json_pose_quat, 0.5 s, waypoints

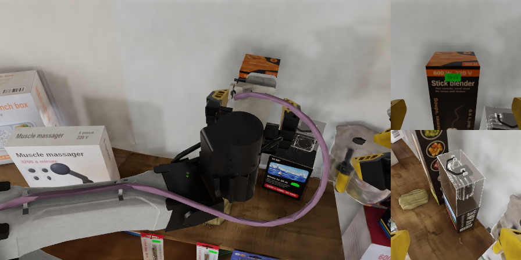R 319 -235 268, 49 71 -51, 82 -57 -1, 80. L 311 -14 354, 100 -7 3, -7 -100 3, 94. Camera -121 -7 705, 68 16 -71, 23 -97 0
{"right": {"position": [0.319, -0.235, 0.268], "rotation": [0.233, -0.770, -0.399, -0.439], "gripper": 0.080}, "left": {"position": [0.311, -0.014, 0.354], "rotation": [0.033, 0.695, -0.013, 0.718], "gripper": 0.094}}

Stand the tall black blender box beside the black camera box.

{"right": {"gripper": 0.081}, "left": {"position": [0.297, -0.008, 0.348], "rotation": [0.015, 0.705, -0.026, 0.709]}}
